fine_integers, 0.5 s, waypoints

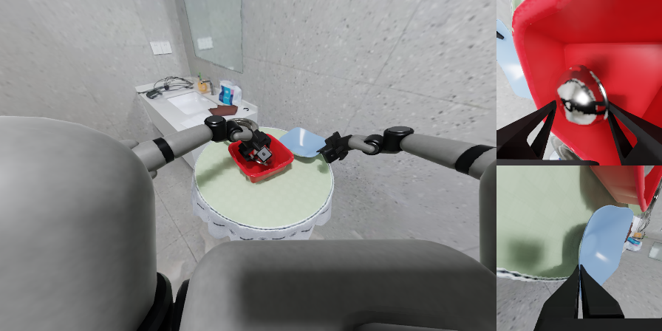R 568 -262 56, 49 47 -73, 53 51 68, 1. L 548 4 63, 25 -44 -86, -42 75 -51, 80. Base. Camera 65 60 482, 70 -1 -71, -1 -100 0
56814,-26195,5629,10463,24723,9726,108,54799,359,6299,-7368,28141,-7689,7987,0,0,0

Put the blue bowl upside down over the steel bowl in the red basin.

57305,-26587,6905,10457,24840,9679,0,54217,821,7281,-7312,28208,-7617,7777,-1,0,-1
